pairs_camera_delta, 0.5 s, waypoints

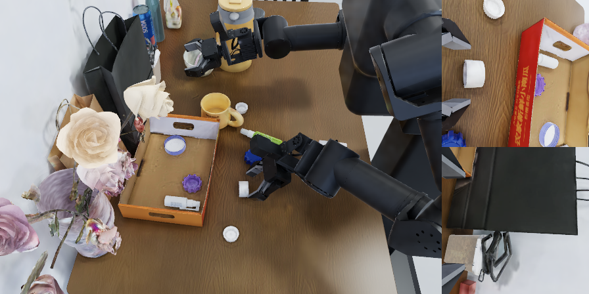R -123 -268 1203, -96 21 17, -7 -80 59, 107. L 85 108 1070, -63 49 60, -2 -78 62, 71. Camera 950, -1 -61 -79

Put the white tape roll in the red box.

L: position x=-19 y=+11 z=+14 rotation rx=+0.1 ry=-0.2 rz=+0.0 grip=-1
